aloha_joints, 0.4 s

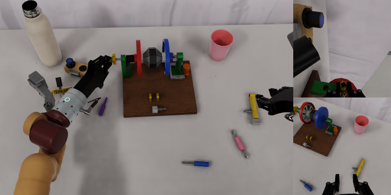R joints 58 68 -55 -112 94 52 -22, 500 -234 200, 61 26 -74, 39 -92 0, 27. L joints -35 13 15 -51 -113 25 1, 700 115 89, 85 -51 -13, 16 1 99, 14. Camera 172 42 774, 51 -3 -86, -6 -100 0
[-0.608, 0.224, 0.266, -0.890, -1.974, 0.432, 0.015, 0.19, 1.013, 1.184, -0.955, -1.949, 1.644, 0.907, -0.388, 0.39]

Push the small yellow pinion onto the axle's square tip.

[-0.608, 0.222, 0.268, -0.892, -1.974, 0.431, 0.014, 0.00, 1.013, 1.184, -0.955, -1.949, 1.644, 0.907, -0.388, 0.39]
